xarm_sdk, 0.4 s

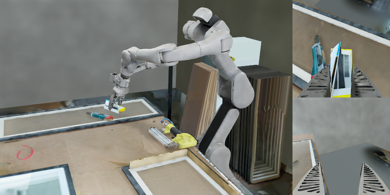R 286 -481 208, 81 -45 -38, -48 -87 0, 119. L 505 -200 64, 19 -37 -91, -89 -45 0, 66. Camera 998 1674 828, -33 -88 -34, -94 35 0
right.set_servo_cartesian([285.8, -480.8, 208.1, -179.8, -67.7, -29.1])
right.set_gripper_position(842)
left.set_servo_cartesian([505.2, -200.3, 64.1, -179.9, -24.3, -63.2])
left.set_gripper_position(466)

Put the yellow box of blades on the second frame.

right.set_servo_cartesian([285.9, -480.5, 208.0, -179.9, -67.7, -29.0])
right.set_gripper_position(841)
left.set_servo_cartesian([499.2, -222.3, 34.0, -179.8, -24.3, -64.0])
left.set_gripper_position(443)
